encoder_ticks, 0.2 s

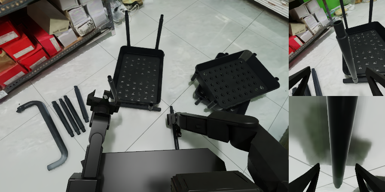R joints -40 20 97 -60 82 40 -20, 394 -164 25, 22 -1 -97, 0 100 -1, 64. L joints -3 -13 -5 105 -5 -2 -31, 452 228 313, 94 -1 -34, -13 -94 -31, 99. Camera 131 85 951, 43 -6 -90, -6 -100 4
1593,2279,3148,1361,2985,2504,1823,64,2015,1902,1990,3240,1986,2022,1692,99

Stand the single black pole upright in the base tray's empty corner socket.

1602,2280,3147,1359,2982,2505,1826,64,2018,1902,1990,3242,1987,2021,1689,99
